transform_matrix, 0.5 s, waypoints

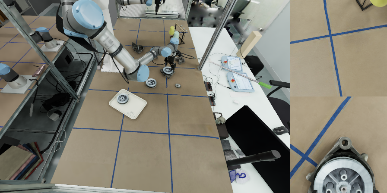R 617 -108 84, 0 0 -100, 59 -81 0, 88. L 476 779 256, 1 1 -100, -18 -98 -1, 87. Camera 406 -1131 1004, -2 57 -82, 100 5 1
right matrix: 0.810 0.586 0.004 0.617 0.586 -0.810 -0.003 -0.108 0.002 0.005 -1.000 0.084; gripper: 0.088
left matrix: 0.984 -0.178 0.014 0.476 -0.178 -0.984 0.012 0.779 0.012 -0.015 -1.000 0.256; gripper: 0.087

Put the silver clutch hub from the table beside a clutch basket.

right matrix: 0.811 0.586 0.002 0.616 0.586 -0.811 0.001 -0.107 0.002 0.001 -1.000 0.138
